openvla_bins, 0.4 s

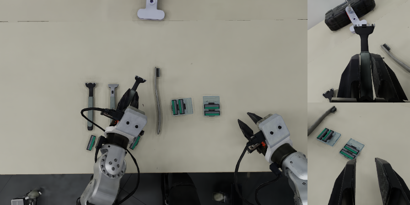R 212 40 762, -47 -58 66, 83 -54 11, 24. L -51 -18 769, 26 -86 43, 86 41 30, 13. Camera 852, 0 -19 -98

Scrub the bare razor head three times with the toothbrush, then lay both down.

128 128 128 128 128 128 74 128 128 132 121 135 113 0
